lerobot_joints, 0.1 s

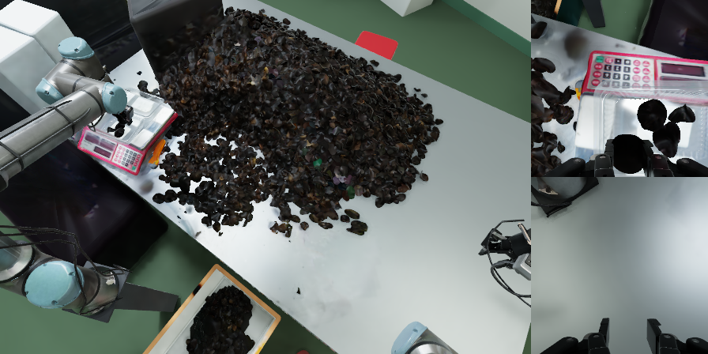R joints 62 -114 123 -99 -90 5, 342 -586 239, 0 0 -100, 55 84 0, 42. L joints 86 -77 97 -110 -90 3, 571 648 189, -1 0 -100, 12 99 0, 31. Camera 58 -15 1018, 44 10 -89, 23 -97 0
{"right_j1.pos": 62.0, "right_j2.pos": -113.7, "right_j3.pos": 123.0, "right_j4.pos": -99.3, "right_j5.pos": -90.0, "right_j6.pos": 5.3, "right_grip.pos": 48, "left_j1.pos": 85.9, "left_j2.pos": -76.9, "left_j3.pos": 97.2, "left_j4.pos": -110.1, "left_j5.pos": -90.1, "left_j6.pos": 3.0, "left_grip.pos": 35}

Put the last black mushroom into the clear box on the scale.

{"right_j1.pos": 62.0, "right_j2.pos": -113.7, "right_j3.pos": 123.0, "right_j4.pos": -99.3, "right_j5.pos": -90.0, "right_j6.pos": 5.3, "right_grip.pos": 48, "left_j1.pos": 87.4, "left_j2.pos": -73.8, "left_j3.pos": 99.4, "left_j4.pos": -115.3, "left_j5.pos": -90.1, "left_j6.pos": 4.5, "left_grip.pos": 34}
